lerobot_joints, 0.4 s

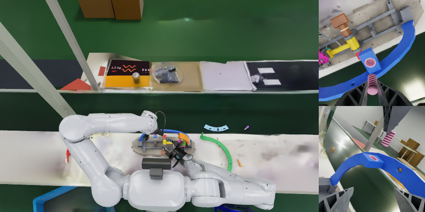R joints -91 -16 32 -136 8 -3 -25, 298 -31 227, 70 70 -14, 66 -57 49, 44. L joints -45 -59 34 -123 6 -28 -51, 345 35 293, 26 -11 -96, 43 90 1, 11. Camera -124 -32 1317, 53 4 -85, 3 -100 -2
{"right_j1.pos": -91.0, "right_j2.pos": -16.3, "right_j3.pos": 32.3, "right_j4.pos": -135.9, "right_j5.pos": 7.9, "right_j6.pos": -2.7, "right_j7.pos": -25.2, "right_grip.pos": 54, "left_j1.pos": -44.5, "left_j2.pos": -58.6, "left_j3.pos": 33.6, "left_j4.pos": -123.5, "left_j5.pos": 6.1, "left_j6.pos": -28.1, "left_j7.pos": -51.2, "left_grip.pos": 13}

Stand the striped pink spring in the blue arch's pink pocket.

{"right_j1.pos": -91.0, "right_j2.pos": -16.3, "right_j3.pos": 32.3, "right_j4.pos": -135.9, "right_j5.pos": 7.9, "right_j6.pos": -2.7, "right_j7.pos": -25.2, "right_grip.pos": 55, "left_j1.pos": -43.6, "left_j2.pos": -58.8, "left_j3.pos": 34.0, "left_j4.pos": -124.7, "left_j5.pos": 7.1, "left_j6.pos": -26.5, "left_j7.pos": -50.9, "left_grip.pos": 0}
